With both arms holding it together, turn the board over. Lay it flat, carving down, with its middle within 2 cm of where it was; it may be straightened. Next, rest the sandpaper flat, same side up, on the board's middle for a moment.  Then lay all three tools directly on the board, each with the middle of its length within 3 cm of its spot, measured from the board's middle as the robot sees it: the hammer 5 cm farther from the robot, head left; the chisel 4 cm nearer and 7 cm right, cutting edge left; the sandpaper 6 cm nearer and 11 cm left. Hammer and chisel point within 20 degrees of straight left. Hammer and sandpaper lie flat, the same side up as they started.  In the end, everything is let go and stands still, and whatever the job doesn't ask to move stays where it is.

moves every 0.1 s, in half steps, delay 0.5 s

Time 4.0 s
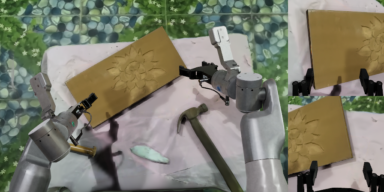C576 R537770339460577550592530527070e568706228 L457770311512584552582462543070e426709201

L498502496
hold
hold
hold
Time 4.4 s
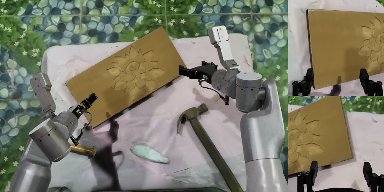C576 R537770339460577550592530527070e568706229 L457770311512585552581462544070e425709201

hold
R493518511500504504500 L491518515498498496500
R486538524499508506500 L483536532495498494500
R477558534497512510500 L471554549493498493500
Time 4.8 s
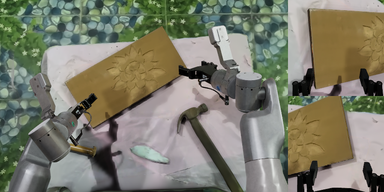C576 R536770339460577550592530527070e567705229 L457770311511585552581462544070e425709202

R472566545499514512500 L466564560493498491500
R475558533497510508500 L469558551493498495500
R480542522498506504500 L480546540496500496500
R486534518 L493538529
R485534510 L498534522
R486520503 L508522515
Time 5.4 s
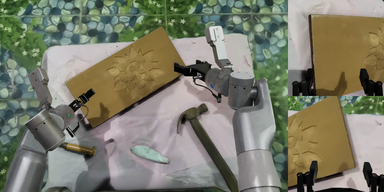C576 R533780344459575552591535522070e563704235 L454779317516586548579459546070e424709209

R488506497 L515508512
R491502495 L517502508
R493502495e508502497 L515502507
R493502495e510500499 L513502505
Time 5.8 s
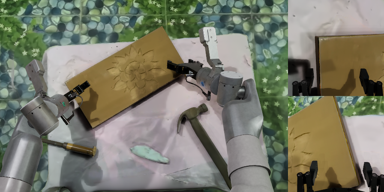C576 R529789349459574554591538518070e558701244 L450789325518587546578459548070e424708219

R493502495 L515500505
R493502495 L515498505
R496502496 L514496503
R496502496 L514496503
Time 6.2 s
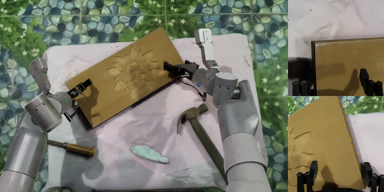C576 R526791348459574554591538517070e557700245 L451791327517587546578459548070e425708223

R496500496 L514496503
R496500496 L514496503
R496502496 L512496503
R496502496 L512498503
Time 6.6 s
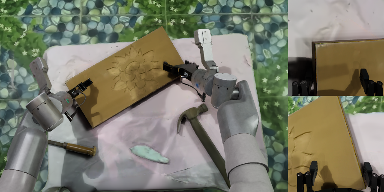C576 R526791348460574554591537518071e558700245 L451791327516587546578460548070e426708223

R496500498 L512498503
R496500498 L512496503
R496500498 L512496503
R496500498 L512496503
R496500498 L512496503
R496500498 L512496503
R497500494 L509496505
R499500492496502502500 L507496507
R499502486494506501500 L506496516500506498500
R500502480494508501500 L502496522500508498500
R497502472494508501500 L497496530500508498500
R495502468492510501500 L496496535500510498500
R492502465490512503500 L496494539500510498500
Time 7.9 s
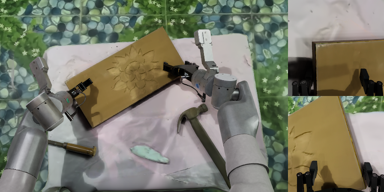C576 R526791348460574554591537517071e558701244 L451791327516587546578460548070e426708224

R492500463490512505500e502514462 L496494541500510498500
R490500463490512505500e502514462 L498494540500512498500
R490502461490510503500 L500494540500512496500
R488500465492512503500 L502494540500510498500
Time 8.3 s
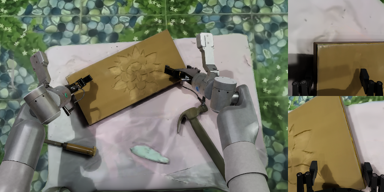C576 R528791344464577553592537510071e558703239 L450792331519588544580460545070e425706229

R487500467492512505500 L502494538500510498500
R487498473492510505500 L507494531500508498500
R490498477494510505500e502504478 L509494527498506498500
R492498485496508504500e511504485 L510496519500506498500
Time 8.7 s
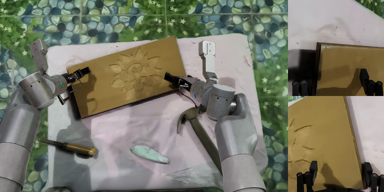C576 R528791337467580551592539499071e557706232 L449792338523588541583460539070e424702239

R495498488 L512494515
R504498496 L503496508
R514496501 L494494503
R524486518498498500500 L494494501
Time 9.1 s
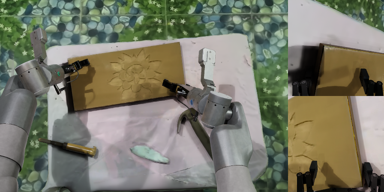C576 R526791331470582549591540489071e554708226 L448792345526588539585460534070e425697249

R532476535e532490535 L492496501
R527480568500498500500e529480569 L492500499
R522494580498496498500 L492500499
R513492585498496500500 L492500499
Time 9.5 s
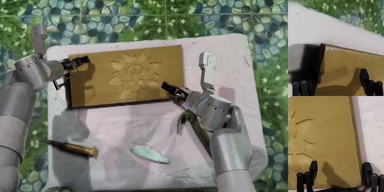C576 R526791329469582548590542486071e556708224 L448791347527588539586459532070e426694253

R508492582 L492500499
R505498564 L492502499
R497502549 L492502499
R501504526 L494502499
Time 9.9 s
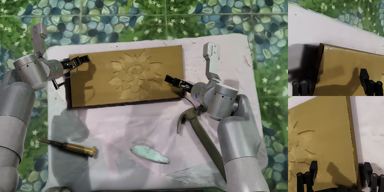C576 R528790336466583545589544488071e559705233 L448790347528588539586459531070e426694253

R505496514 L494502499
R509498507 L496502498
R509498505 L496502498
R509498505
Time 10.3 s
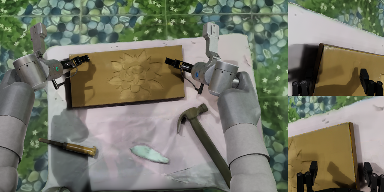C576 R527790349464583544589544489071e558697250 L448790347528588539585458531070e426694253

R507498505
R506498503
R506498503
R502498502
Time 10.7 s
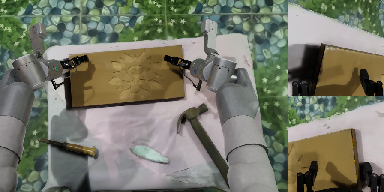C576 R527790350465583544589544489071e557695254 L448790347528588539585459532070e425694253

R502502500
R502500500
hold
hold
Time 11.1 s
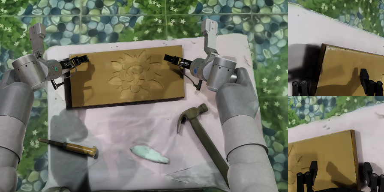C576 R527790351465583544589544489071e557695254 L447790347528588539585459532070e425694253

hold
hold
R498504498498498500500 L502500498
R492506499 L504502498498498500500
R488504499 L506502497
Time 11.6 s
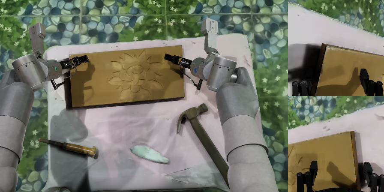C576 R527790351465583544589544489071e557694254 L447790347528588539585459532070e425694253

R484502498 L510500497
R486504497 L514498499
R486504499 L516500500
R488502499 L516498502
R490498499 L514498503
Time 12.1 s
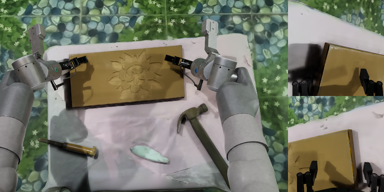C576 R527791351465583543589543489071e556694255 L447791346527588538585460533070e425694252

R492500499 L508498503
R494500499 L508498503
R494500499 L508496503
R494500501 L508496503
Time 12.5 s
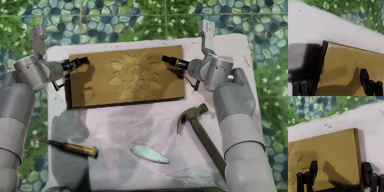C576 R525791350465583543589543489071e555693255 L448791346527588538585460533070e426694252

R494500501 L508496503
R494498501 L508498501
R494498499 L508498501
R496498500 L506498503
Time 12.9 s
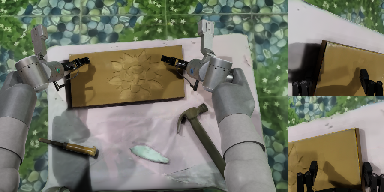C576 R525791350465583543590543489071e555694255 L448792346527589538585460533070e426694252

R496500500 L506498501
R496500500 L506498501
R496498500 L506498501
R496498498 L506498501
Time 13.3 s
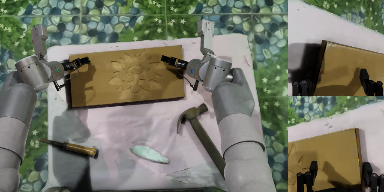C576 R525791350466583543590543489071e555693256 L448792346527589538585460533070e426694252

R496500498 L504498502
L504498502
R496498500 L504498502
L504498502
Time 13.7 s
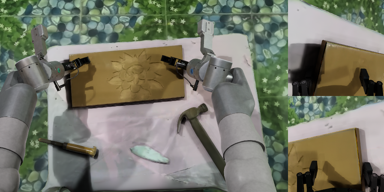C576 R525791351466583543590543489071e555693256 L448792346527589538585460533070e426694252

L504498502
L504498502
L504498502
L504498502
R496498498502498502500 L506496499504500500500
R496496498504498502500 L506494499
R494490497510498501500 L506488497508500499500
R494484497514500503500 L508482499514500499500
R493476493521500504500 L509476493522502500500
R491472489526500503500 L511470487526502501500
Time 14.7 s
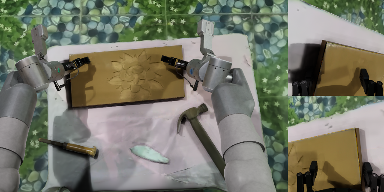C576 R525791350466583544590543489071e555694255 L449791346526588538586460533070e426695251

R492464481535500504500 L510462477532502501500
R493460475541498506500e535532410 L511458473538502502500
R492460465543496508500e535524412 L512458463543502504500
R494462458545496505500 L514460456545504503500
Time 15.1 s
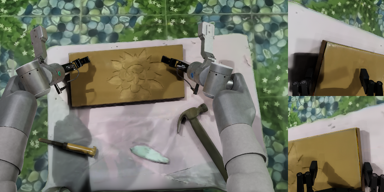C576 R525789350465579550590544493071e557699248 L449789346525585546586458530070e423699244

R493466454545498503500 L513464448545504503500
R493468450545496503500 L514468444545504503500
R493472448545496503500 L514474440543504506500
R495478448545496503500 L516478440541504506500
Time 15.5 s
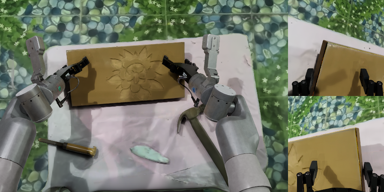C576 R526781348464562570588547504071e562706231 L449779344523570568587454519070e418704227

R494484446540494502500 L516482440543504506500
R494488444536492500500 L516488438543504506500
R495492448524488496500 L518496438533508507500
R495496452513484493500 L518500440527514509500
